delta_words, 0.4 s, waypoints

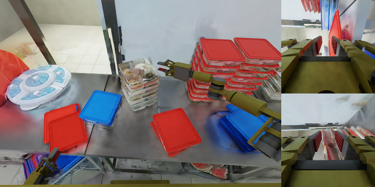R 127 536 695, -76 21 61, 16 98 -13, 35. L -433 723 222, 18 12 98, -1 99 -12, 26. Base. Head 0 49. Camera 810, 0 76 65, 100 0 0

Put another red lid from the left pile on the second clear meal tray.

R tipaway 0 open 2 L right 6 down 45 near 24 tipaway 5 cw 3 tipright 1 open 1 B500500500 E500500
